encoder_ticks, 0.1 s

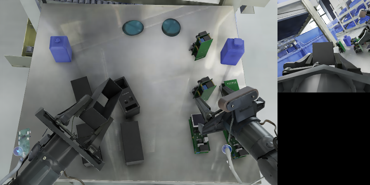R joints 25 71 -10 -3 -29 3, 273 -170 73, 81 37 -46, -41 91 1, 57. L joints -76 57 -5 -48 -59 -115, 192 96 182, 80 -60 2, -49 -66 -57, 41. Camera -4 20 712, 41 -1 -91, 1 -100 2
2329,2852,1932,2013,1723,2082,57,1180,2702,1987,1503,1377,743,41

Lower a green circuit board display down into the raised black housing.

2332,2955,1924,2020,1627,2069,56,1180,2702,1987,1503,1376,743,0
